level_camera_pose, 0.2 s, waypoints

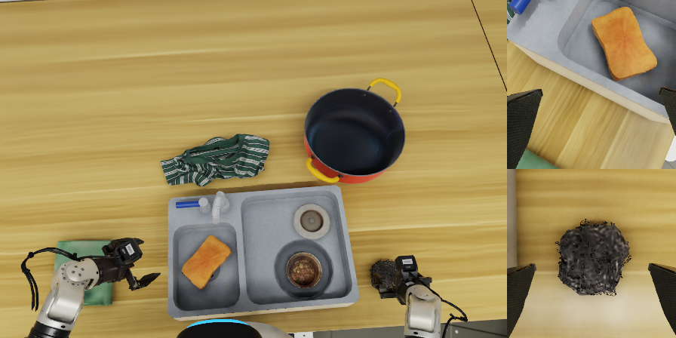R 325 998 161, -3 87 49, 100 0 6, 79. L -234 887 179, 57 75 35, 53 -1 -84, 78. Camera 1081, -1 92 40, 100 1 0
R581750290497587549600500506079 L442722295557575535553499416078

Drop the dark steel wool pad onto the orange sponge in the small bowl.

R581756291504587549600500493080 L442722295557575535553499416080
